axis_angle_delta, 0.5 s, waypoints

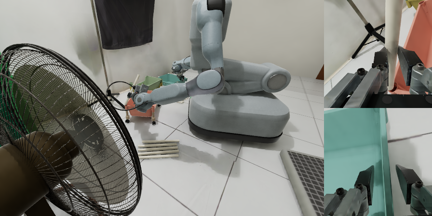R 137 -633 97, -21 -63 -75, -85 49 -18, 30. L 475 164 233, 62 -74 -26, -75 -45 -49, 15. Camera 76 1033 657, 16 -85 -50, -98 -19 0

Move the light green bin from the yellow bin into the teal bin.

right position: 1.5 3.5 10.2; rotation: 0.47 -0.10 0.88 18.3; gripper: 3.2
left position: 0.2 0.0 -0.3; rotation: -0.63 0.73 0.28 5.7; gripper: 0.0
